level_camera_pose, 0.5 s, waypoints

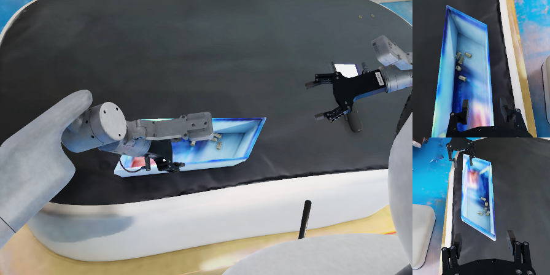R 346 508 520, -83 56 -6, -23 -24 94, 69. L 57 625 422, 57 72 39, 22 32 -92, 49. Camera 1522, 16 79 59, 98 -19 0
R587627380417556494477476594069 L514656355557572539522532408049

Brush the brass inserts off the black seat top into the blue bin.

done
